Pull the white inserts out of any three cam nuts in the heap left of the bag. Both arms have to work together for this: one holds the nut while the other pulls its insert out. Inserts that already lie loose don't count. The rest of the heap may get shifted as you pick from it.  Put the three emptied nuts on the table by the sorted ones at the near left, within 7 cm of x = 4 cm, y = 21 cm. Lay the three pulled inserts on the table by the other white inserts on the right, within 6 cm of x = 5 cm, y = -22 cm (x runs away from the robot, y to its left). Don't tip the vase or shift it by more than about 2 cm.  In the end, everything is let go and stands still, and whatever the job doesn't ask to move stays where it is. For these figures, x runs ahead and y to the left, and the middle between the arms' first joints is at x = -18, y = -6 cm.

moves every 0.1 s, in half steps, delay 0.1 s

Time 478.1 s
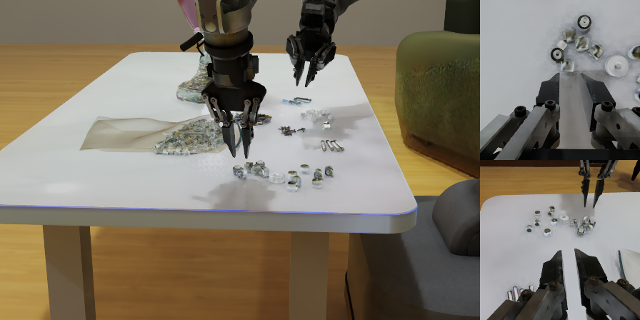C518 R525565562478545413403483516013e614498671 L499586519509595530596500471019e554460458

R497502495 L500508502
hold
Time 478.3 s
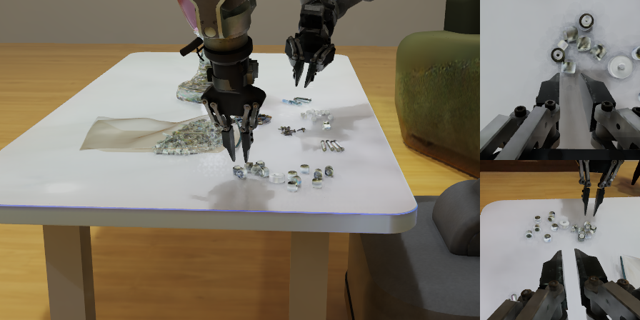C518 R525565561478543412403483516013e614499670 L499588519509595530596500471019e554461459

hold
hold
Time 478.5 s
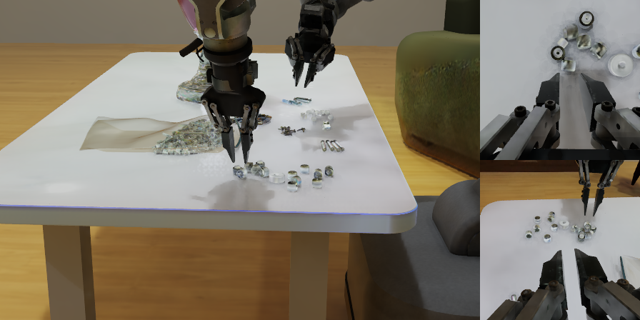C518 R525565561478543413403483516013e614499670 L499588519509595530596500471019e554461459

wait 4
L501510504500504500500
L504522507500508500500
L504522507
